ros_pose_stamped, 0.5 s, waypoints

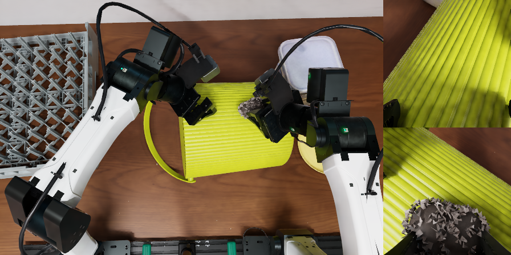R 311 -170 265, 47 49 -74, 65 -76 -8, 44. L 352 -47 250, 13 -63 -77, -85 -47 24, 91. Camera 66 -15 885, 32 -1 -95, -3 -100 0
right_pose: {position: {x: 0.3108, y: -0.1704, z: 0.2655}, orientation: {x: -0.879, y: -0.309, z: -0.324, w: 0.162}}
right_gripper: {position: 0.0436}
left_pose: {position: {x: 0.3522, y: -0.0473, z: 0.2500}, orientation: {x: 0.828, y: -0.444, z: 0.220, w: 0.262}}
left_gripper: {position: 0.0906}

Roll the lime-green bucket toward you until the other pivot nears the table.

right_pose: {position: {x: 0.2925, y: -0.1668, z: 0.2836}, orientation: {x: -0.860, y: -0.325, z: -0.352, w: 0.175}}
right_gripper: {position: 0.0369}
left_pose: {position: {x: 0.2913, y: -0.0428, z: 0.2388}, orientation: {x: 0.811, y: -0.465, z: 0.298, w: 0.194}}
